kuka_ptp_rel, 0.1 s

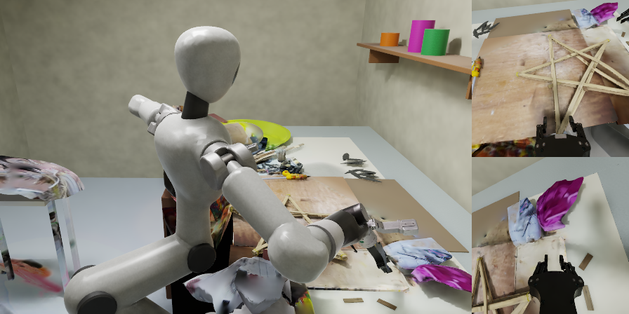R joints 14 68 -32 -103 119 7 -50, 480 -398 78, 61 -13 -78, -56 -77 -31, 30. L joints -60 87 89 -133 -83 35 18, 320 220 110, 43 -31 -85, -57 -82 1, 59. Camera -434 -1036 818, 46 82 -35, 87 -49 0

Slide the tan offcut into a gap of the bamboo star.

R: PTP_REL {A1 4.47, A2 -0.72, A3 -5.68, A4 0.49, A5 1.92, A6 -3.25, A7 -2.23}
R: GRIP(30.1)
L: GRIP(60.4)
